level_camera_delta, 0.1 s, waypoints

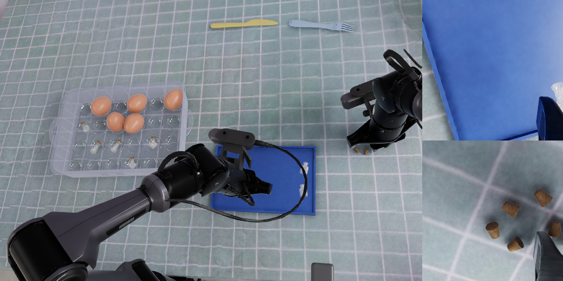R 175 843 332, 1 100 -1, 95 0 31, 16. L -100 801 247, 17 97 17, 94 -11 -32, 17. Camera 863, -19 90 39, 98 21 0

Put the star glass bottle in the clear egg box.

R500506499499499499499 L509482506524536484496
